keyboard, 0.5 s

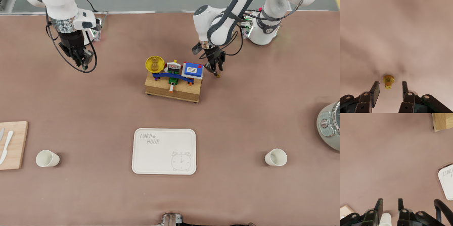R -357 712 449, -11 96 -24, 90 0 -43, 25. L 245 1017 596, 35 87 -35, 71 0 70, 37. Camera 1050, -2 94 33, 100 2 0

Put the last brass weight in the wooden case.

L> a1 r1
